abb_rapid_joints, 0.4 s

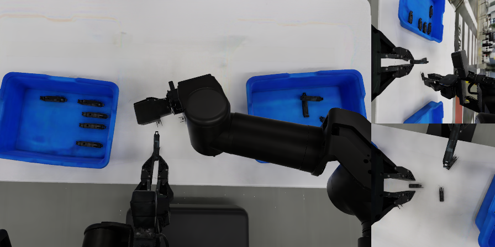R joints -74 -14 97 -88 -2 58 65, 442 -5 43, 0 0 -100, 96 28 0, 30. L joints -20 49 -79 -141 61 7 88, 307 80 114, 79 1 -62, 1 -100 0, 13. Camera 300 8 851, 14 0 -99, 2 -100 0
T_ROB_R: MoveAbsJ [-74.3,-14.4,97.0,-88.1,-2.0,57.8,64.9], vmax, fine, tool0;
T_ROB_R: g_MoveTo 29.9;
T_ROB_L: MoveAbsJ [-19.6,49.0,-79.1,-140.5,60.9,6.6,87.7], vmax, fine, tool0;
T_ROB_L: g_MoveTo 13.1;

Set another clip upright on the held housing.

T_ROB_R: MoveAbsJ [-72.6,-13.4,97.1,-85.4,-1.6,56.2,63.7], vmax, fine, tool0;
T_ROB_R: g_MoveTo 30.3;
T_ROB_L: MoveAbsJ [-19.5,49.0,-78.8,-140.6,60.8,6.7,87.6], vmax, fine, tool0;
T_ROB_L: g_MoveTo 0.0;
